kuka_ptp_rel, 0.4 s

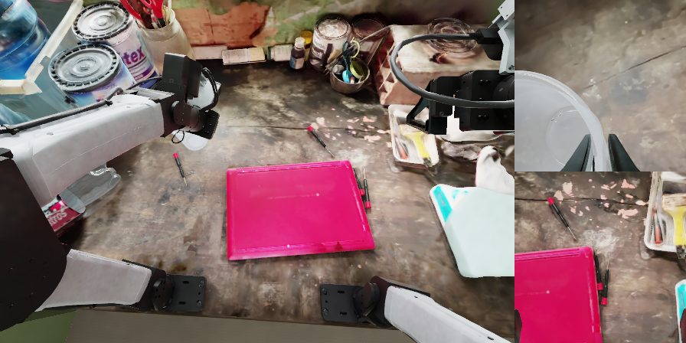R joints -12 77 97 -83 -7 -12, 277 -266 306, 46 3 -89, 4 -100 -1, 98. L joints -10 95 62 -23 -7 10, 411 175 104, 56 2 -83, -25 -95 -19, 11. Camera 53 3 565, 42 4 -91, 5 -100 -2

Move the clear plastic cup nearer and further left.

L: PTP_REL {A1 -0.06, A2 0.26, A3 0.49, A4 -0.62, A5 -0.01, A6 -0.43}
L: GRIP(7.8)
